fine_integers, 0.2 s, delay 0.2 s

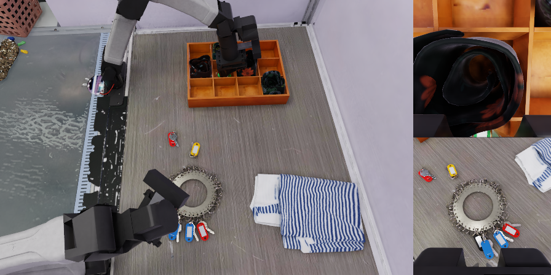R 191 -231 139, 37 42 -83, 75 -67 -1, 10. L 393 305 21, 21 -2 -98, -4 -100 1, 27. Camera 291 -361 832, 3 45 -89, 100 -7 0
19102,-23055,13880,-25488,-11361,-7751,1022,39314,30533,2110,31120,-673,3381,2726

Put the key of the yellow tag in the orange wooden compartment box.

19086,-23059,13895,-25488,-11363,-7767,1158,39063,30290,8148,31116,-719,3322,2802
